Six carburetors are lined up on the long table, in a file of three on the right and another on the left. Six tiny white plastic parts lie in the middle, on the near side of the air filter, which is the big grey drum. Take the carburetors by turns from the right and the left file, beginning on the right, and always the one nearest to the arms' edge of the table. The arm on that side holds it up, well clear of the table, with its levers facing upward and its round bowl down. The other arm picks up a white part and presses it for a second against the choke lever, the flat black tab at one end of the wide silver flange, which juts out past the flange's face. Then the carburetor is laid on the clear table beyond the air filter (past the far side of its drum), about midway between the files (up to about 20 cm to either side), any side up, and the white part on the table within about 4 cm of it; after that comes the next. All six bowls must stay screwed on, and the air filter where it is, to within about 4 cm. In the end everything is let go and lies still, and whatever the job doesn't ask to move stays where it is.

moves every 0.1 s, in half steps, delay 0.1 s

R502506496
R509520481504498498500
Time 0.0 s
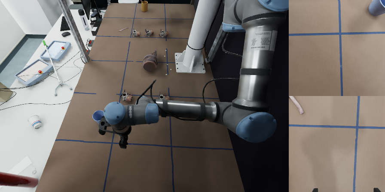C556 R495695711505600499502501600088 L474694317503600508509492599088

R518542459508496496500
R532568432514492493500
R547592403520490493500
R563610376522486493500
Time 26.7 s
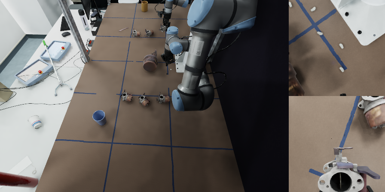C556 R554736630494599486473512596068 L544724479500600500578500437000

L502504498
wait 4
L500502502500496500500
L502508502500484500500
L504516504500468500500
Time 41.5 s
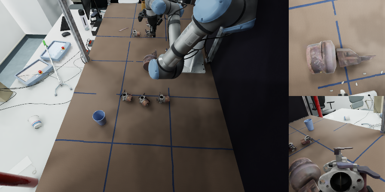C556 R510693571444553437433515572068 L517678514513599502525495597007

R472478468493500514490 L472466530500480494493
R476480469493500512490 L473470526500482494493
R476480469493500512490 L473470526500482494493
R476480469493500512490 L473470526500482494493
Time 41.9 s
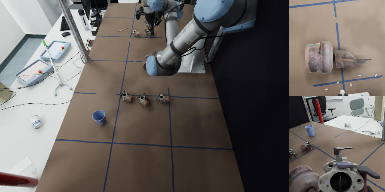C556 R506690567441548435432513572068 L513674518515599503518495598007

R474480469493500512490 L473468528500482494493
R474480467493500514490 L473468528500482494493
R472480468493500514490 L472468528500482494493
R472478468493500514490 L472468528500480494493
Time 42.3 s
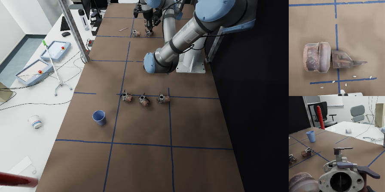C556 R504688563439542433431512571068 L510671521518598504510494599007

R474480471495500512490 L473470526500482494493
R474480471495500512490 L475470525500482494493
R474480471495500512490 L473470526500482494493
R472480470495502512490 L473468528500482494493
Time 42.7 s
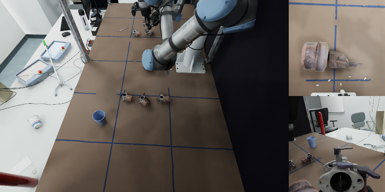C556 R501685559437537432430510571068 L507667524520598505503494600007

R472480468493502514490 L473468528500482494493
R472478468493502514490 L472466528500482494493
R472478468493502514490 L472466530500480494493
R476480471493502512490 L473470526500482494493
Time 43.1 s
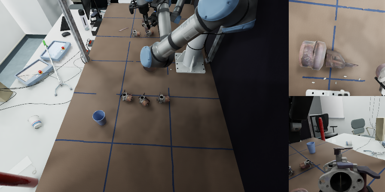C556 R498683555434532432430508571068 L504664528522597506495495600007

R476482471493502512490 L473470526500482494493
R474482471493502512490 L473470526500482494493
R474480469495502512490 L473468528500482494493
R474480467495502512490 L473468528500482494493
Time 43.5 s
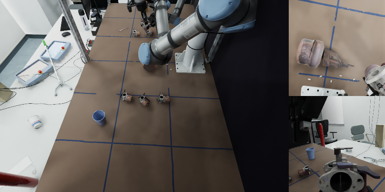C556 R495680551432526431430507571068 L501660531524597508488495599007

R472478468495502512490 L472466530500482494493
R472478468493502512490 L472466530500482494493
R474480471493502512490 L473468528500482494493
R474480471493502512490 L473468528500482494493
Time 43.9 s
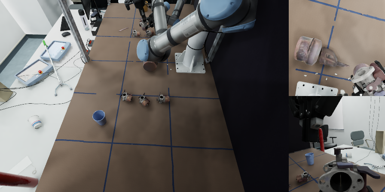C556 R492678547431521431430505571068 L498657534526596509480496598007

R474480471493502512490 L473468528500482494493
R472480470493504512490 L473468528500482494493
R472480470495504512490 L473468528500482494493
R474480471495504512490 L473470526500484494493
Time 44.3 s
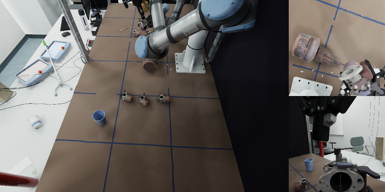C556 R489675544429515431431504572068 L495654537528595511473497596007

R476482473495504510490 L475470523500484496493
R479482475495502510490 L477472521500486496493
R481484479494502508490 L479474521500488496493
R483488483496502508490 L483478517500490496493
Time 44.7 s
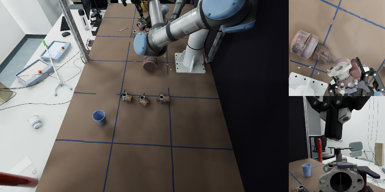C556 R486673540428511432431502573068 L493650540529595512467498594007

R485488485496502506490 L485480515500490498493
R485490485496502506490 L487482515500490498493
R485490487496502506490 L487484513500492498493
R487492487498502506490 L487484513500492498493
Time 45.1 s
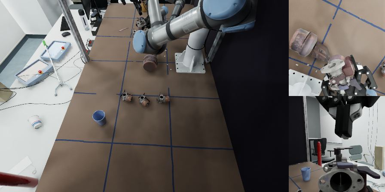C556 R485671538427507432432502573068 L491648542530595513463499593007

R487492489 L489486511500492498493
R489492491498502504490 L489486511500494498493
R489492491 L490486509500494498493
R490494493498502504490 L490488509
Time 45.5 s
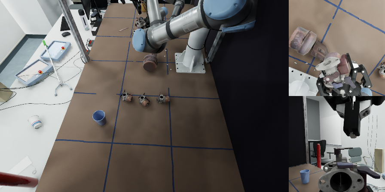C556 R484670536427505432432501573068 L490647544530594514460499592007

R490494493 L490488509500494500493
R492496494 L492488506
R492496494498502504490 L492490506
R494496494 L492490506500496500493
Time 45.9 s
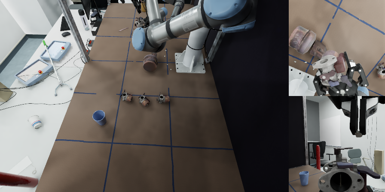C556 R483670535426504433432501574068 L489646545530594514458499591007

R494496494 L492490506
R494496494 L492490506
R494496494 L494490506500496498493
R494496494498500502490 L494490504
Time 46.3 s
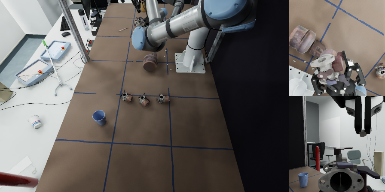C556 R482669535426503433433500574068 L488645545530594515457500590007

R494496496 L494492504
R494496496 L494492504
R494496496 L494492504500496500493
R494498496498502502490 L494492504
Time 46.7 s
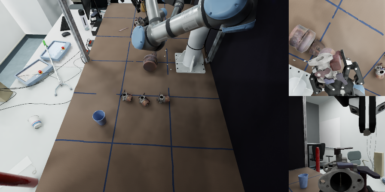C556 R482669534426502433433500574068 L488645546531594515456500590007

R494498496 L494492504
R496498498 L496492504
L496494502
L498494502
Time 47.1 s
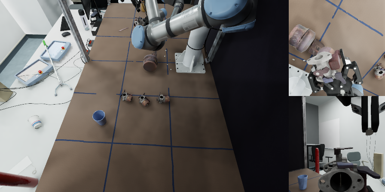C556 R481668533426501433433500574068 L487644546531594515455500589007

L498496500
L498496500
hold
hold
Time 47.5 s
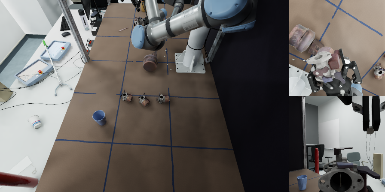C556 R481668533425501433433500575068 L487644546530594515455500589007

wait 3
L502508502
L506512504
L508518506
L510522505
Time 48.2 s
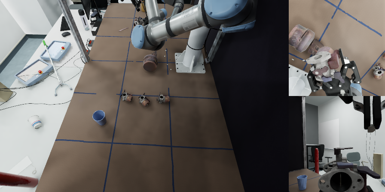C556 R481668533425501434434500575068 L487644547530594516455500589007

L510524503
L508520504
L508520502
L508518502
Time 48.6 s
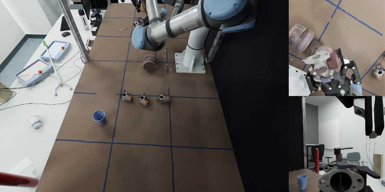C556 R481668533425501433433500575068 L488646547530594516455500589007

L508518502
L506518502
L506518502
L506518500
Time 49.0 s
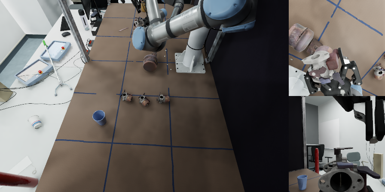C556 R481668533425501433433500575068 L488647548530594516455500589007

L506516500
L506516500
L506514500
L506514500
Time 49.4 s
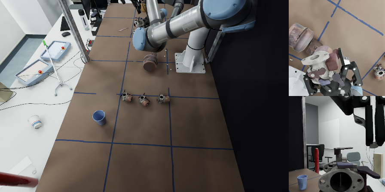C556 R481668533425501433433500575068 L489648548530594516455500589007

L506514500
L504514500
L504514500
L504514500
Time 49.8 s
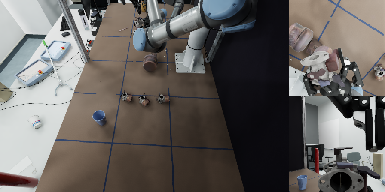C556 R481668533425501433433500575068 L489649548530594516455500589007

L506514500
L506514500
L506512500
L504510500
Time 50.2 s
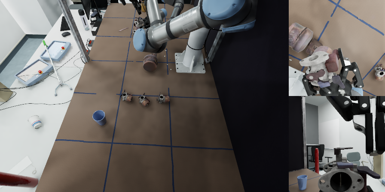C556 R481668533425501433433500575068 L489650548530594516455500589007

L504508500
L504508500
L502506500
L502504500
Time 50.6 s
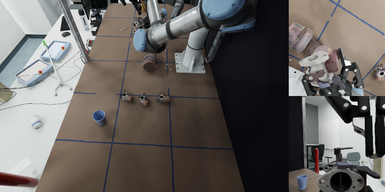C556 R481668533425501433433500575068 L490651548530594516455500589007

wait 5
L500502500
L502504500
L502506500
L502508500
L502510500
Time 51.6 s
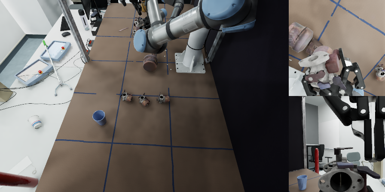C556 R481668533425501433433500575068 L490652548530594515455500589007

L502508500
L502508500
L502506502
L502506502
